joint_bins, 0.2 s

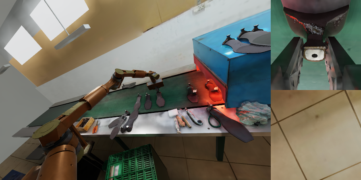R joints 116 -89 -70 -79 11 51 -7, 525 -414 -344, 35 2 -94, 1 -100 -1, 84. L joints 155 -52 -140 -36 -109 42 127, 1008 575 35, 31 21 -93, -54 84 1, 13. Base. Head 45 40. Camera 327 24 617, 52 71 -47, 59 -70 -40

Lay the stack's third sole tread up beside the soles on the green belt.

128 128 128 128 128 128 128 255 129 128 128 129 128 127 128 134 128 128 128 128 128
